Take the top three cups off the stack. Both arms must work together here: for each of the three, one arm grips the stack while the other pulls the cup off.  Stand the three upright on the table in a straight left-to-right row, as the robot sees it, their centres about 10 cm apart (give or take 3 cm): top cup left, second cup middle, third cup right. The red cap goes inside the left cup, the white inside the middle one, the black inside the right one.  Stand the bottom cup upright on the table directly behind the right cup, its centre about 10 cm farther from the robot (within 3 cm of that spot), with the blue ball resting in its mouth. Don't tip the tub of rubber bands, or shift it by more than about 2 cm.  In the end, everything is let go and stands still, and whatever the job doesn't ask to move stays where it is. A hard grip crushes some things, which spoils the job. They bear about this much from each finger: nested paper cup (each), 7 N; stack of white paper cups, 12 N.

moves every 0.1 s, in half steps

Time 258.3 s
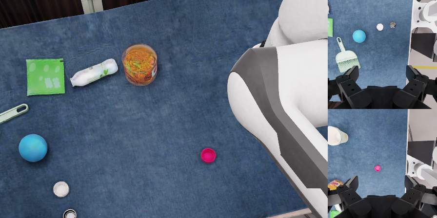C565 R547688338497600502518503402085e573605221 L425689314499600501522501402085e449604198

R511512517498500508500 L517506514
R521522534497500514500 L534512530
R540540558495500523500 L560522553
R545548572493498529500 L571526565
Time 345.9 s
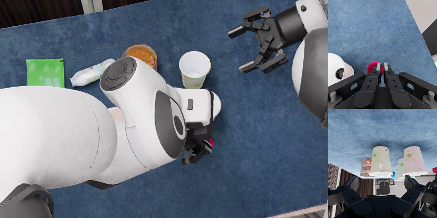C565 R542736393415550483519500402085e569625317 L524741340547588495493498400005e453608271

L422430517494504509496
L407450522494504509496
L402458527493502511496
L399468528493502511496
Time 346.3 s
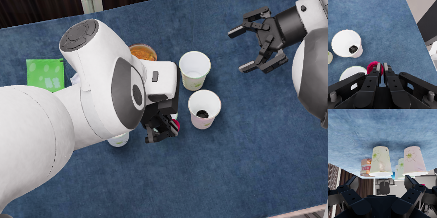C565 R542736393415550483519500402085e569625317 L505730345541591491491494401005e449603262

L397476528494504509496
L399488528492504508496
L399496528494504509496
L416510526494502507496
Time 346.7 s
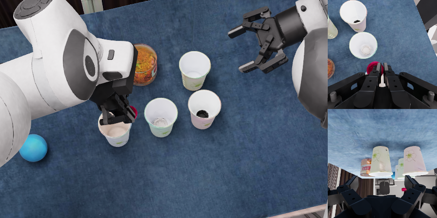C565 R542736393415550483519500402085e569625317 L484727351536592486490489401005e444603263

L432518521495502505496
L459526511497502505496
L475526509
L491516502
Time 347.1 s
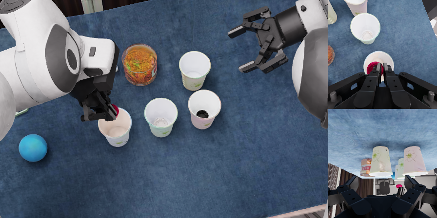C565 R542736393415550483519500402085e569625317 L476732354534593484489487401005e442605267

L496508501
hold
hold
hold
hold
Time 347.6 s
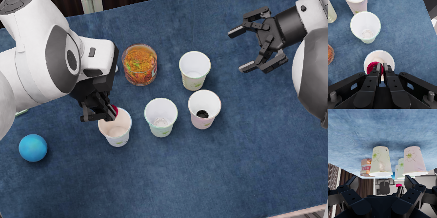C565 R542736393415550483519500402085e569625317 L476732354533593484489487401005e442605267

L498516500
L500530498
L502542500
L504538501
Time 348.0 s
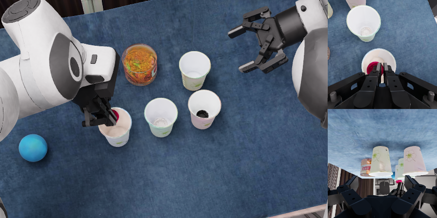C565 R542736393415550483519500402085e569625317 L476738354533593484489487401005e442607270

L504522501
L504518499
L504518499
L506522499
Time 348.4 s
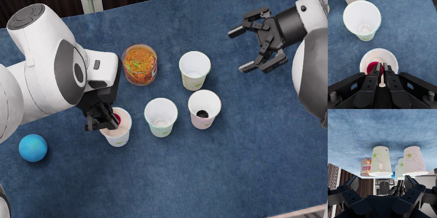C565 R542736393415550483519500402085e569625317 L476742353533593484489487401005e442608273

L506518499
L504510501
L502510500
L504512499
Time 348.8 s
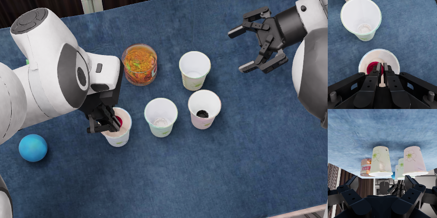C565 R542736393415550483519500402085e569625317 L477744353533593484489487401005e442609274

L506516499
L506512499
L502506500
hold
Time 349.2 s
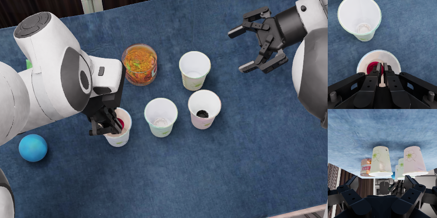C565 R542736393415550483519500402085e569625317 L478746353533593484489487401005e442610275

L500500502500500500514
L500500502500500500506
hold
hold
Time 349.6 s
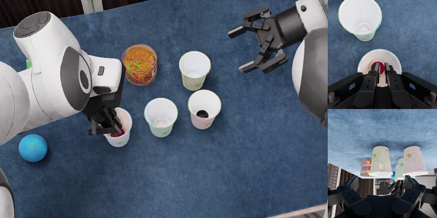C565 R542736393415550483519500402085e569625317 L478746353533593484489487401010e442610275

hold
hold
L493476503
L486452507
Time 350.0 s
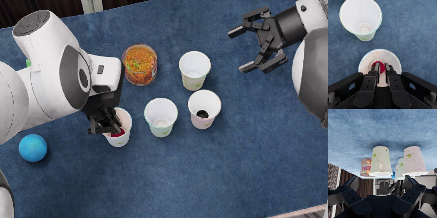C565 R542736393415550483519500402085e569625317 L477744353533593484489487401010e442609274

L483442504
L484454500500498502500
L457486490500486510540
L427504485502476519540
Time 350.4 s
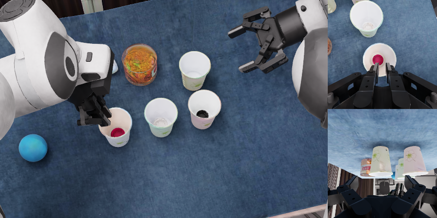C565 R542736393415550483519500402085e569625317 L470736354530594486497487401019e442605268

L397514476504468526540
L392514477506464528540
L390512477506464528540
L390512477506464526540
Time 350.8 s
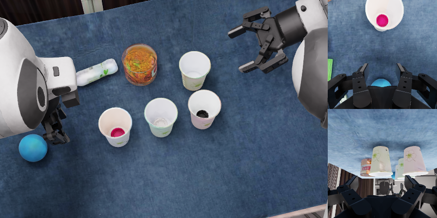C565 R542736393415550483519500402085e569625317 L447739349514599496525492404054e440603261

L406510481505468524536
L420508482503474521527
L447506490503482515518
L461504493502486511510
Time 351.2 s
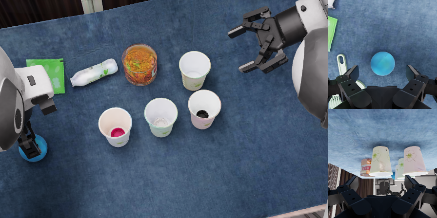C565 R542736393415550483519500402085e569625317 L432741346502600499543499410085e439602259

L482502496501492504500
L496500499
L502498498
hold
L503520497
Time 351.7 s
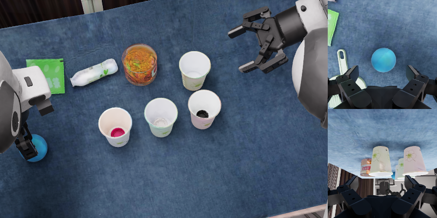C565 R542736393415550483519500402085e569625317 L431741346500600499544499410085e438602259

L503540495
L503536497
L500528502
L500520502
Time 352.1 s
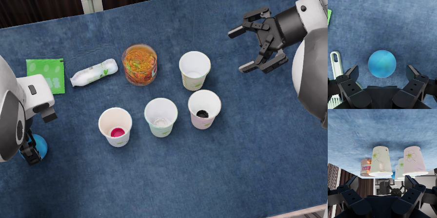C565 R542736393415550483519500402085e569625317 L431748345501600500545499410085e438604264

L500530500
L500528502
L498516502
L498512502
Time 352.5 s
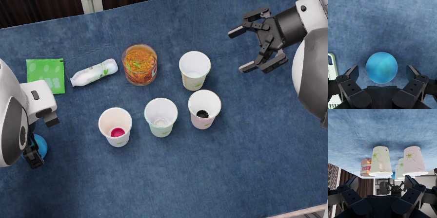C565 R542736393415550483519500402085e569625317 L431753345501600500545499410085e437606268

L500514502
L500518502
L500516502
L498510502
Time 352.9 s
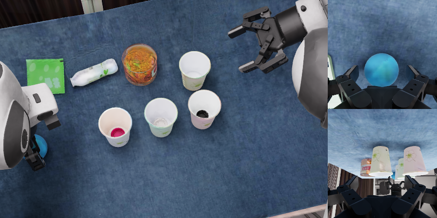C565 R542736393415550483519500402085e569625317 L431756345501600500545499410085e437607270

L500504502500500502460
L500502502500500502460
L500502502500500500464
L498502500500500500473
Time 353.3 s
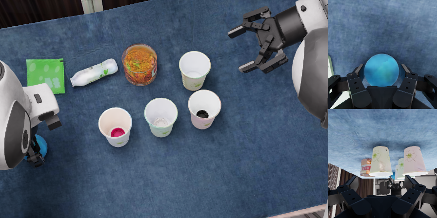C565 R542736393415550483519500402085e569625317 L431756345500600500545500410059e437607270

L498500502500500500483
L500500500500500500488
L500500500500500500488
L500500500500500500489
hold
L502476500
L502452500
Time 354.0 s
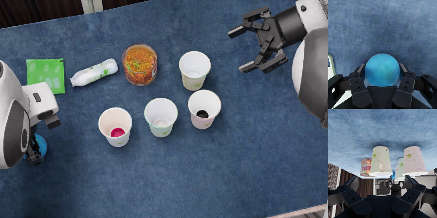C565 R542736393415550483519500402085e569625317 L431753346500600500545500410056e437606269

L524424510
L547416519
L574432533
L585448540
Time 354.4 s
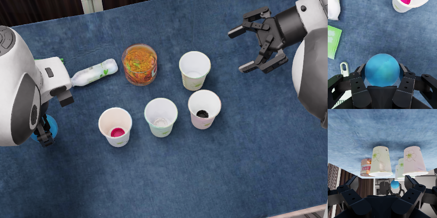C565 R542736393415550483519500402085e569625317 L442738351500600500544500410056e441602260

L591466543
L590470545
L590476547
L592480548
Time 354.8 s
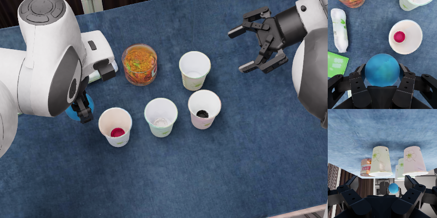C565 R542736393415550483519500402085e569625317 L462732361500600500544500410056e445604264

L594484548
L594486548
L593488550
L595492550
